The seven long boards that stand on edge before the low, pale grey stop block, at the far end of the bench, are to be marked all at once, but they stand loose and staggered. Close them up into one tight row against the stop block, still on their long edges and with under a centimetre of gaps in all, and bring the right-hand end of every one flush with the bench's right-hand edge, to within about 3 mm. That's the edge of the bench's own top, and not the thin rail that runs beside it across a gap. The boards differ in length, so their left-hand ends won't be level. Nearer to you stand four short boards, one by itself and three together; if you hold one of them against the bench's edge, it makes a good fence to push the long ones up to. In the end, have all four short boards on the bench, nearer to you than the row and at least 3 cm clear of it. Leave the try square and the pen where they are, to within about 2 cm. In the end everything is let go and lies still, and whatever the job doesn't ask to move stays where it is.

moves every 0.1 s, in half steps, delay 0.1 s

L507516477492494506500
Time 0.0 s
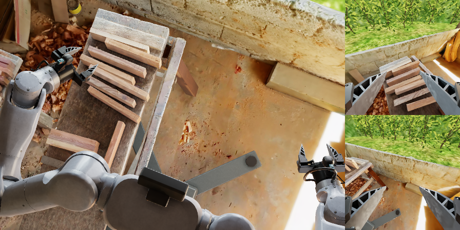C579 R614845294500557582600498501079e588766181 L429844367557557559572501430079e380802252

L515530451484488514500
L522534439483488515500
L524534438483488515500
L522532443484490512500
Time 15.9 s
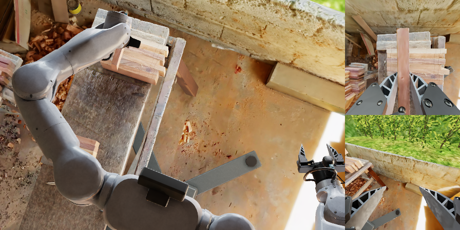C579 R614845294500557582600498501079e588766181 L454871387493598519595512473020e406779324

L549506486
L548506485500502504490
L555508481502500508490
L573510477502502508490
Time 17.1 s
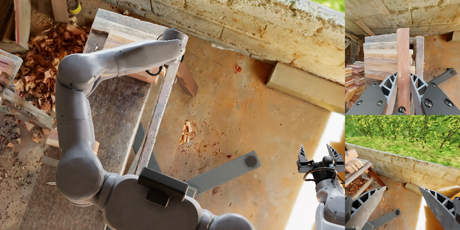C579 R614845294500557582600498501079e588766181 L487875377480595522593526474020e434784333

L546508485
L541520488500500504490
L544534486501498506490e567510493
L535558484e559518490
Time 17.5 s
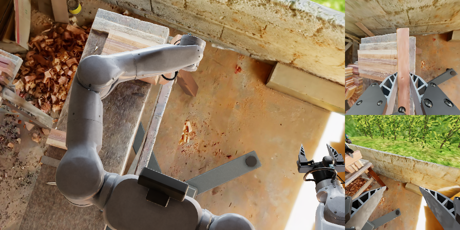C579 R614845294500557582600498501079e588766181 L498878374476594523592529475020e446787333

L508568498
L490572502
L492572497
L490574498
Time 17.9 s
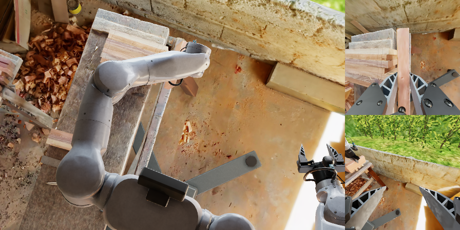C579 R614845294500557582600498501079e588766181 L501891374476594523592530474020e454792331

L490554498
L472530502
L461516511
L452516515
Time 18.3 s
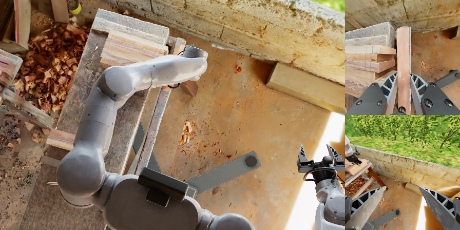C579 R614845294500557582600498501079e588766181 L498899374476594523592530474020e456796328

L457514511e471512500
L471510504e479512498
L477514502
L476516505
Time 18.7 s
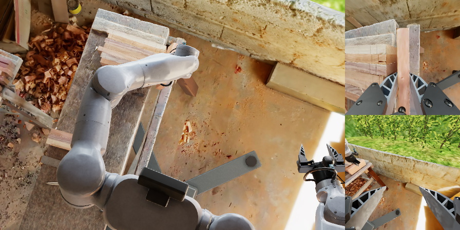C579 R614845294500557582600498501079e588766181 L493902376476594523592530474020e451798329

L478514506
L475508507
L470506507
L468504508
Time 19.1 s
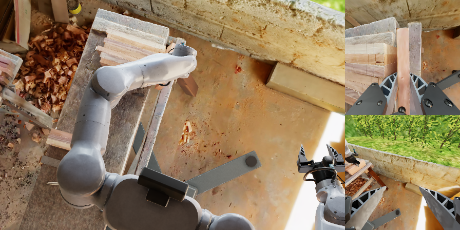C579 R614845294500557582600498501079e588766181 L491903377477595523592529474020e450798329

L469502510
L473502508
L472502511
L472500511
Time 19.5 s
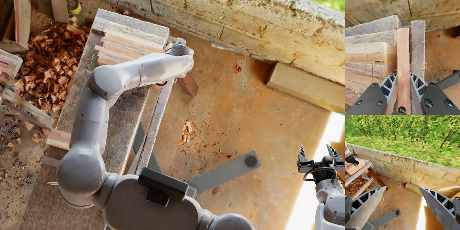C579 R614845294500557582600498501079e588766181 L489903377477595522592529473020e449798329

L476500509503502505490
L477500508503506505490
L480500509
L480500509
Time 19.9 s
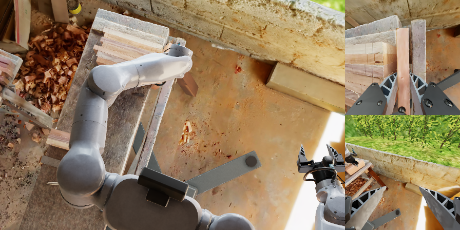C579 R614845294500557582600498501079e588766181 L488904377477595523591529471020e448798329

L480500509
L480500509
L480500509
L480500509
L480500509
L480500509
L499498503
L518498496502498504490
L519480480
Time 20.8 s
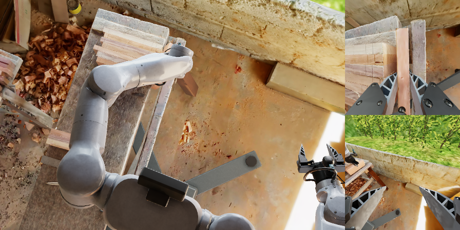C579 R614845294500557582600498501079e588766181 L489903377476594524591530471020e448797329

L516462464
L500464452498500496490
L488476441
L482488442498500496490e445500499
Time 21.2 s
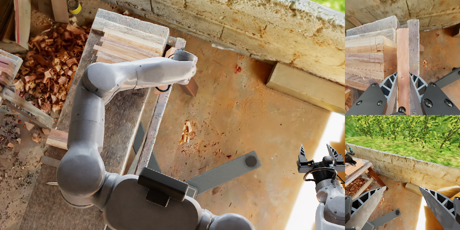C579 R614845294500557582600498501079e588766181 L490897369476594524591530472020e444795330

L480492443498502492490e438504495
L472498436496500491490
L468500431496500491490
L469500433496500491490
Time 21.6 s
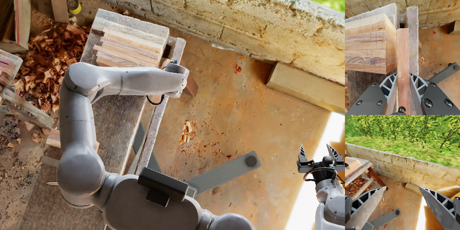C579 R614845294500557582600498501079e588766181 L486895357481596523593525472020e432794330

L468502431496500491490
L469502433496500491490
L461502434496500491490
L454502440496500491490
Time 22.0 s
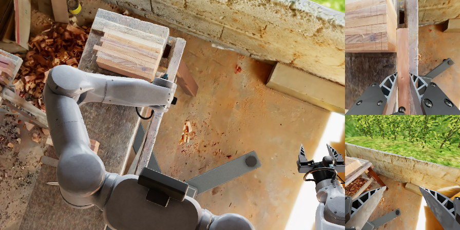C579 R614845294500557582600498501079e588766181 L480895342489597521594517472020e418793326

L454502444494500492490
L445504462495500489490
L432506476495500489490e417486454
L425506480496498491490e420484451
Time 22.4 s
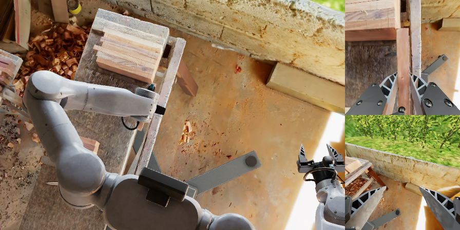C579 R614845294500557582600498501079e588766181 L471895335496598518595509470020e407791322

L457504487497498495490
L463506491497500497490
L465506492497500493490
L456508490
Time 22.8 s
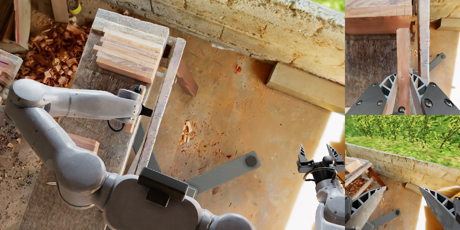C579 R614845294500557582600498501079e588766181 L462896333502599517595504470020e397788315

L465506490498500496490
L477506493
L482510495
L491514495
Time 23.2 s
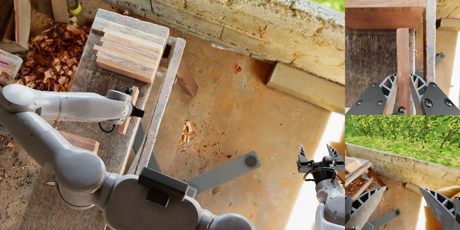C579 R614845294500557582600498501079e588766181 L457897332504599516596501470020e392786311

L492516497
L495514498
L497514497
L497514497499500498490
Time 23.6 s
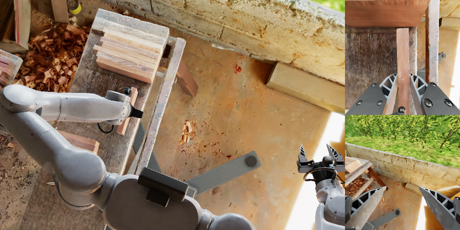C579 R614845294500557582600498501079e588766181 L456900331504599516596501471020e392787311

L496512495
L495508498
L497504497
hold
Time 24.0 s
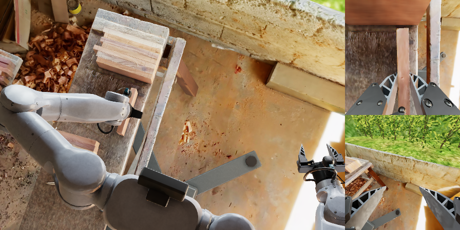C579 R614845294500557582600498501079e588766181 L455901331505599516596500471020e392787311

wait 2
L499502498498500501529
L499502498498500501529
L500500500500500500523
L500500500500500500506
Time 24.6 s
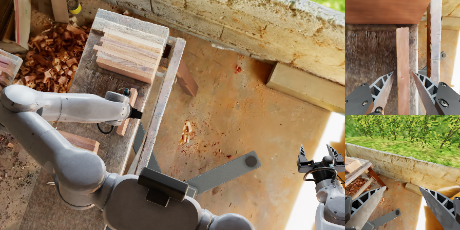C579 R614845294500557582600498501079e588766181 L455901331504599515596500471047e392787311

hold
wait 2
L500472500504500498500
L500444500507500497500
L503420505512500497500
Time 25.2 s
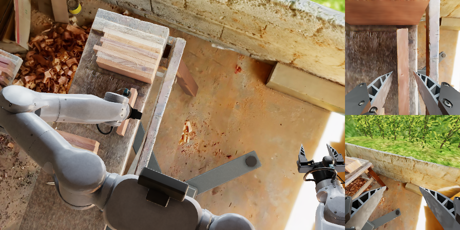C579 R614845294500557582600498501079e588766181 L455896330505598517596500471048e390785309

L504410509514500496500
L517410518519500493500
L526414528523500492500
L529422524521500493500
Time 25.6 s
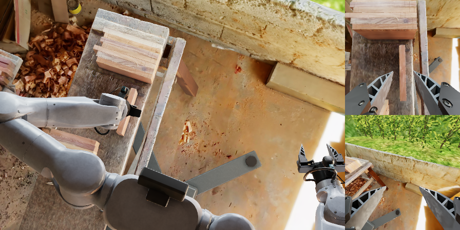C579 R614845294500557582600498501079e588766181 L457881333508596527596501471048e385779304

L524430524521500493500
L516460515511500495500
L503488505
hold
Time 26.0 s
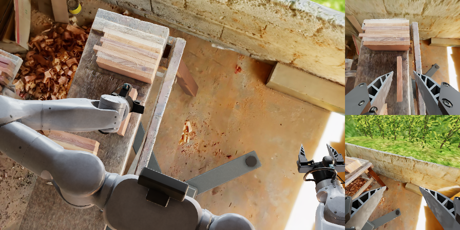C579 R614845294500557582600498501079e588766181 L461870336511592537596500471048e383777302

hold
hold
hold
hold
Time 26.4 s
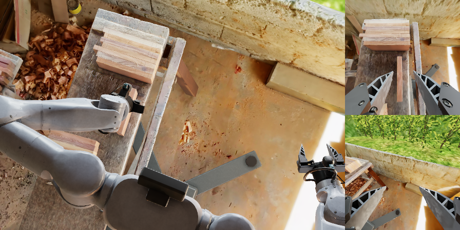C579 R614845294500557582600498501079e588766181 L461870336511592537596500471048e383777302

hold
hold
hold
hold
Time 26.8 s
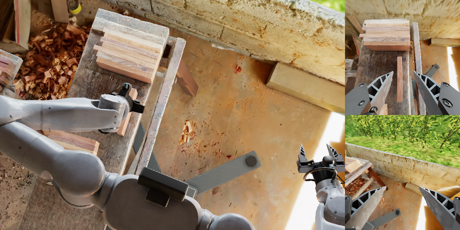C579 R614845294500557582600498501079e588766181 L461870336511592537596500471048e383777302

hold
hold
hold
hold
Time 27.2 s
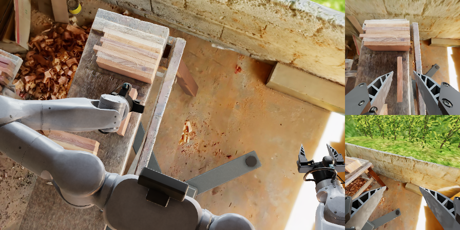C579 R614845294500557582600498501079e588766181 L461870336511592537596500471048e383777302

done
